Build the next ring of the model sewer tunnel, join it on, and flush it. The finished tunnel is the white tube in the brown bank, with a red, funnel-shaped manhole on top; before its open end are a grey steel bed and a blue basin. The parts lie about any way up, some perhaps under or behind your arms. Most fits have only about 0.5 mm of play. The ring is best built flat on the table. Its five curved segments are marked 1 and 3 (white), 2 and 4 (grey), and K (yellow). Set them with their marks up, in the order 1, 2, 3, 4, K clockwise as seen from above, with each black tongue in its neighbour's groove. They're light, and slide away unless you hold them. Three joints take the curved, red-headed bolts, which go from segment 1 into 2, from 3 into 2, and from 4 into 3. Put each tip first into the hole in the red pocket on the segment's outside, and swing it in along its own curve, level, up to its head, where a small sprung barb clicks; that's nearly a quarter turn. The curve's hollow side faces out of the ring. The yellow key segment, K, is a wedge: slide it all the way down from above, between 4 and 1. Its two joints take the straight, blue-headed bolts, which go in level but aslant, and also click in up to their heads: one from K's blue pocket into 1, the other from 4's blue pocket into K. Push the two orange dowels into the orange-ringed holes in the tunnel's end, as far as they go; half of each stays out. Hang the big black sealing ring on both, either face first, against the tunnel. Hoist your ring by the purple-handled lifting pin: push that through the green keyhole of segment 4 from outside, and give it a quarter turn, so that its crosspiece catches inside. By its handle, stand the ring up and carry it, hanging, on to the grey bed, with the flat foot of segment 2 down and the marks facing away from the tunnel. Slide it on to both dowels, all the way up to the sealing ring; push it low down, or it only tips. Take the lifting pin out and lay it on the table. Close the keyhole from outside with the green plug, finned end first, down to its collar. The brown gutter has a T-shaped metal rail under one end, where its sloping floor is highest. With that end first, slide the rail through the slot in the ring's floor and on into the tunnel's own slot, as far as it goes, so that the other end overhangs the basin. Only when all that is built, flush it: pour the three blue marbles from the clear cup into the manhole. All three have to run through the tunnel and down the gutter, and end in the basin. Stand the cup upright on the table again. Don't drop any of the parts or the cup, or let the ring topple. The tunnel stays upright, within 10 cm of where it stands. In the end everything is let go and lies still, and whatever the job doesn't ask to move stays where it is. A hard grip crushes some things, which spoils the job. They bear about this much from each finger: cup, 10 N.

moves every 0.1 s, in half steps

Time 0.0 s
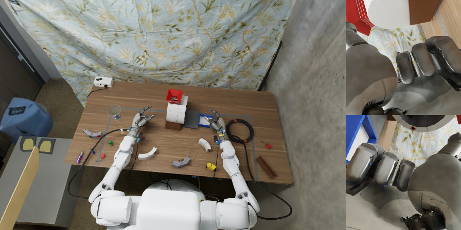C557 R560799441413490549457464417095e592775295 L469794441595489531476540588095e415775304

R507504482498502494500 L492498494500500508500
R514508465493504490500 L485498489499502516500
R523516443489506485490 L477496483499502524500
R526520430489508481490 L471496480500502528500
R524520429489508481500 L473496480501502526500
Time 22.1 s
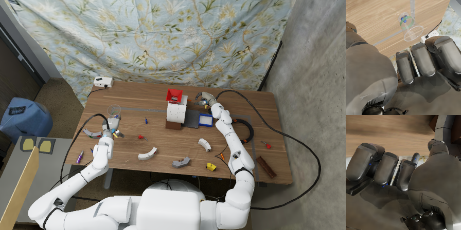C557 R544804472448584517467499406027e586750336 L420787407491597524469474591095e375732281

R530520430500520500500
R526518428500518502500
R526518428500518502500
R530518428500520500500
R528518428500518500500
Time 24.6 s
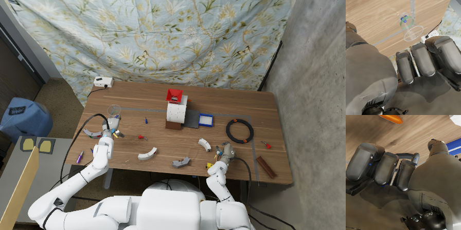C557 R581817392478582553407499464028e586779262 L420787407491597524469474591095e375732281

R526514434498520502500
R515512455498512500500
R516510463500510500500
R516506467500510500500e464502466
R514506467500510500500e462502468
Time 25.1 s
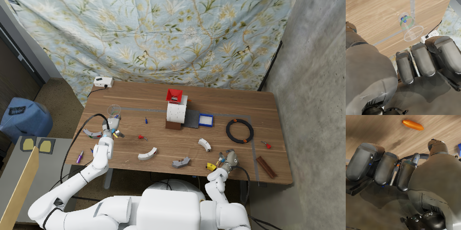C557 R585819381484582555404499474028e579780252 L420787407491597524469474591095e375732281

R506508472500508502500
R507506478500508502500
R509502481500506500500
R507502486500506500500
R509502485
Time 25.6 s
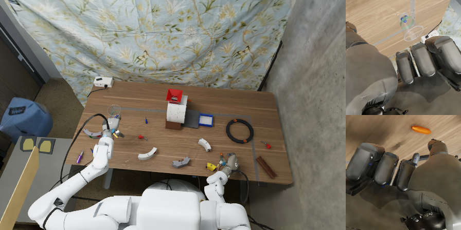C557 R587820377486582556402498478028e575779248 L420787407491597524469474591095e375732281

R507502486500504500500
R507502486500504500500e473500485
R504500492e475502489
R500506496
R500504498
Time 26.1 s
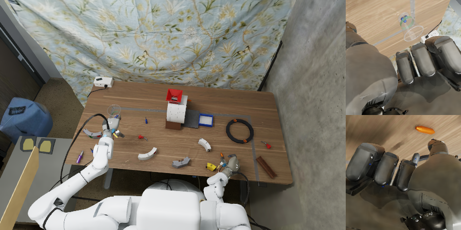C557 R588820375487582556402498480028e572779245 L420787407491597524469474591095e375732281

hold
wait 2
R500512504
R498524508
R497536512500502500500
R497538514
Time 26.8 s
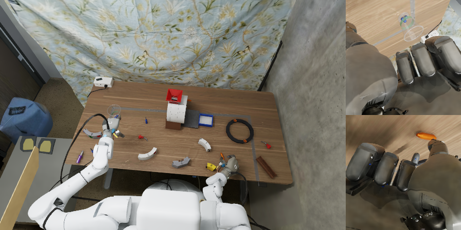C557 R587825376487582556402498481028e570780246 L420787407491597524469474591095e375732281

R497534514
R499518510e474506507
R501512510e474506505
R498516508
R498518506
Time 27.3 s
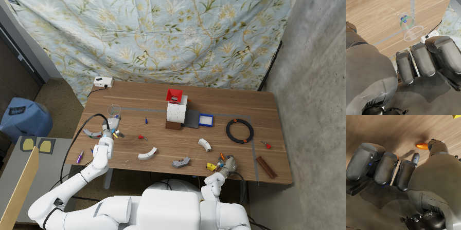C557 R587831378487582556402498481028e565781247 L420787407491597524469474591095e375732281

R500512508
R500508508
R500508508
R500510508
R500510508
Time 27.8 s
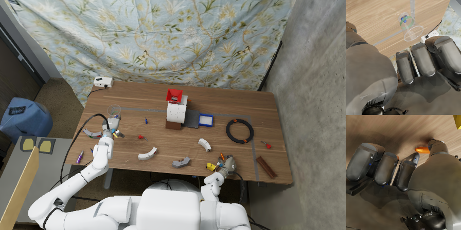C557 R587833379488582556402498481028e564781248 L420787407491597524469474591095e375732281

R500508504
R500508502e490502505
R500506500498502500471e490502503
R498508498498502500471
R502508496498502500495
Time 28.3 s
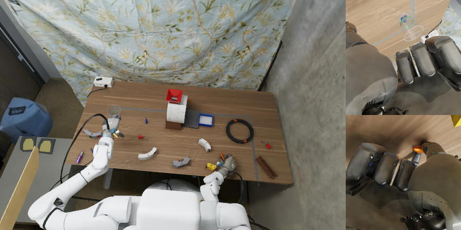C557 R587833380488581557402499481009e563782249 L420787407491597524469474591095e375732281

R500508496498500500495
R500506496498500500495
R500506498
R500506498
R500506498
R500506498
R500506498
R500506498
R500506496
R500506496
R500506498
R500506498
R500506498
R500506498
R500506498
R500492496
R500478496
R487462513500492500495
R474448534502482500495
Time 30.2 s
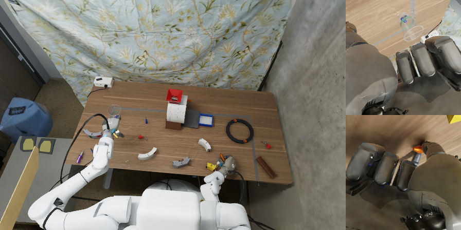C557 R585831380485583554402497479009e566782249 L420787407491597524469474591095e375732281

R465446556504472498495
R462450566506468498495
R469460554506474498495e540500526
R465460554506472498495e538498528
R457462559504468498495
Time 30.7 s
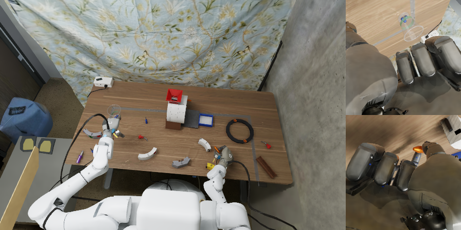C557 R576825391473583549410496456009e578781256 L420787407491597524469474591095e375732281

R469464554504474498495
R467464554504474498495
R459464558504468498495
R467464552504474498495
R469462554504474498495
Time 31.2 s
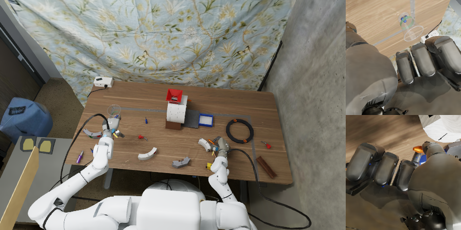C557 R567820402462583541423496436009e589779266 L420787407491597524469474591095e375732281

R457464559504468498495
R467464554506474498495
R469464554504474498495
R459466556502468498495
R467464552506474496495
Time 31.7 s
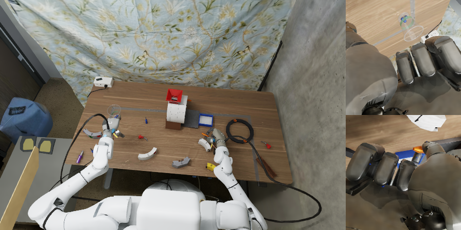C557 R558815414454583530441496420009e597775277 L420787407491597524469474591095e375732281

R469462554506474498495
R455466557502468500495
R467466552504474498495
R467462556506474498495
R459466554504470498495
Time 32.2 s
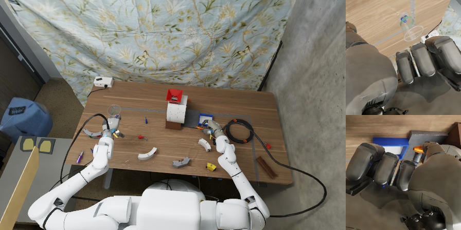C557 R549811425448583518461496408009e600771290 L420787407491597524469474591095e375732281

R467468548504476498495
R468470540504482498495
R464478530502486500495
R461480524504488500495
R469480518504492500495
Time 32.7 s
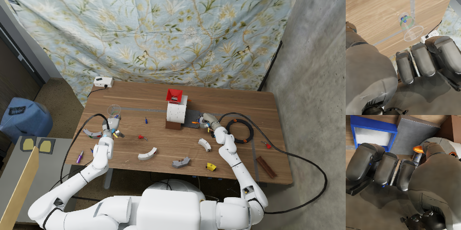C557 R543807432446584512473496404009e600769301 L420787407491597524469474591095e375732281

R473486512502494500495
R474488507
R474490505
R476490505
R476488505
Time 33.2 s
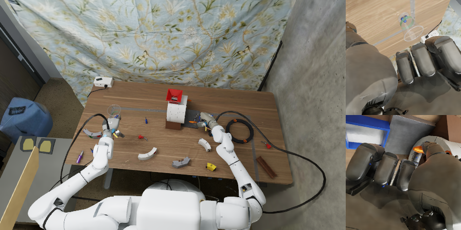C557 R538807433446584511474496404009e598769303 L420787407491597524469474591095e375732281

R478488505
R480490505
R484490503
R490488503
R494490502
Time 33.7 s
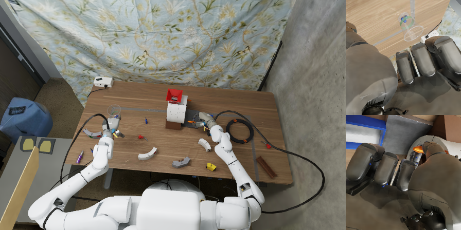C557 R536807433446583511474496404009e597769304 L420787407491597524469474591095e375732281

R492488502
R492488502
R492488502
R494492502
R496494502
R498496500
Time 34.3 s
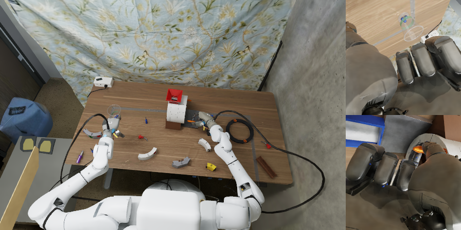C557 R536806434446583511474497403009e597769304 L420787407491597524469474591095e375732281

hold
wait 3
R498500500
R494500500502502500495
R488498501502502502495
R482500499
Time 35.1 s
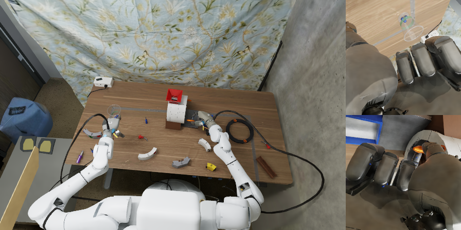C557 R534805434446583513474499403009e596770304 L420787407491597524469474591095e375732281

R482504499498500504495
R484502501
R488502501
R488502503
R488502503
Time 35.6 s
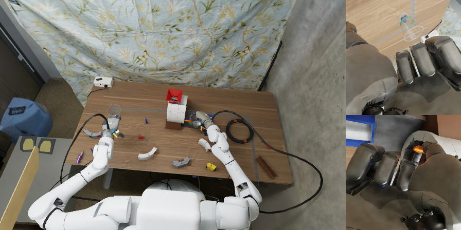C557 R531805434445582513474498403009e594771305 L420787407491597524469474591095e375732281

R486500503
R486500503
R484500503
R484500503
R484502503
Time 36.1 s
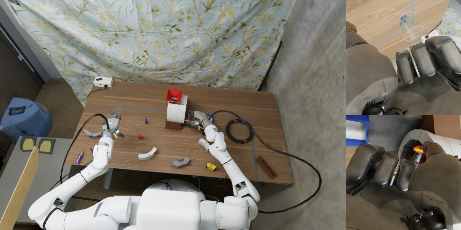C557 R527805435445582513474498403009e593771306 L420787407491597524469474591095e375732281

R488502503
R486502503
R486502501
R488500501
R492500500
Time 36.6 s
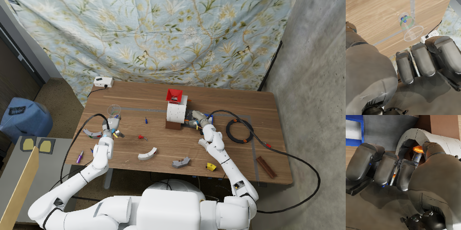C557 R525805435445582513474498404009e591771307 L420787407491597524469474591095e375732281

R496502500
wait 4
R502502500
R502502500500500500521
R502502500500502500521
R502502500500502500514
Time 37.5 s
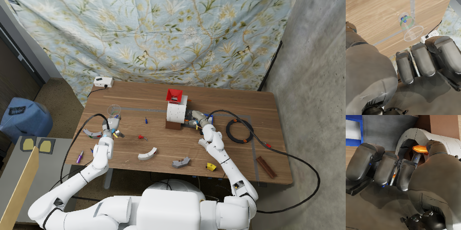C557 R525805436445582513474498404022e591771307 L420787407491597524469474591095e375732281

hold
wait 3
R506500500
R510498499
R524496497
R534494496
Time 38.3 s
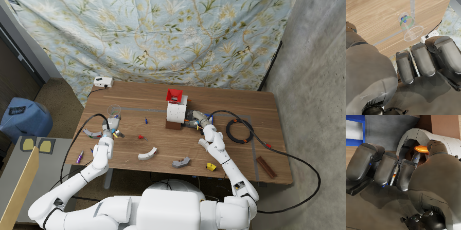C557 R527805435445582513473498404023e592771306 L420787407491597524469474591095e375732281

R528498496
R524498497500500500505
R522498497500498500505
R526498499
R524498499
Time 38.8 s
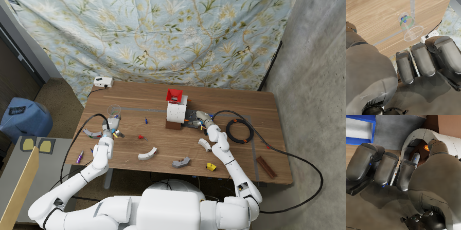C557 R532804434445582513474498403028e595770305 L420787407491597524469474591095e375732281

R522500497
R520500497
R518498497
R516498497
R510498499
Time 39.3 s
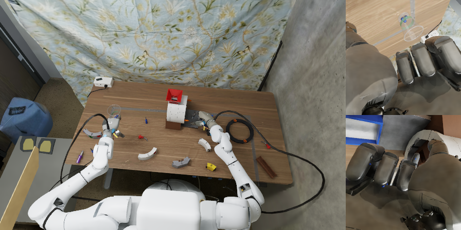C557 R535804434445582513474498404028e597770303 L420787407491597524469474591095e375732281

R504500500
hold
hold
R522502495500500498500
R541506488500500496500
R563510482500500492500
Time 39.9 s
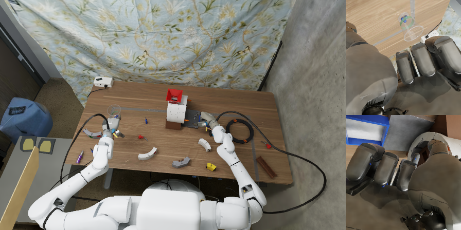C557 R540805432446583513474498403028e600769301 L420787407491597524469474591095e375732281

R571514480498500492500
R573514480498500492500
R575514480500500492505
R579514478499498490505
R579516478499500490500
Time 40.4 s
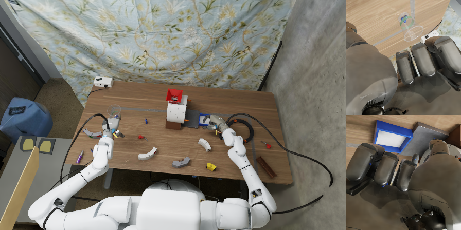C557 R557807427452587512476500403032e607764295 L420787407491597524469474591095e375732281

R579514480500500492500
R577516478498500492500
R577516480498500492500
R577514480500500492500
R579516480499500490500
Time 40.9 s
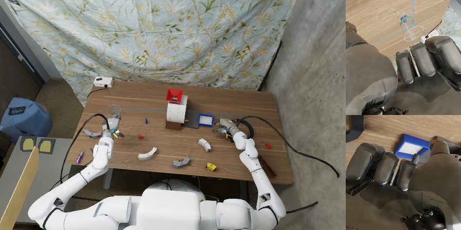C557 R574811422457590510477500403032e614759289 L420787407491597524469474591095e375732281

R577516480499500490500
R575514478500500492506
R577514478498500492506
R579514478498500492500e523468487
R577512480500500492500
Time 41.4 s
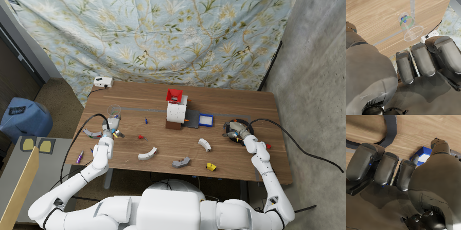C557 R591814417463592509478501402037e619753285 L420787407491597524469474591095e375732281

R579514478499500490500
R577516478499500490500
R577514480499500490500
R575514480498500492500
R571512480498500492500
